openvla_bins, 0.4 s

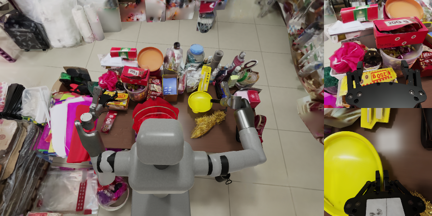R 365 -53 1340, -29 -10 95, 95 6 30, 6. L -323 -99 1153, 28 -68 67, 96 27 -13, 70. Camera 1239, 1 -47 -88

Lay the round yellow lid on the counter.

127 134 153 127 127 128 0 128 128 128 128 128 128 255
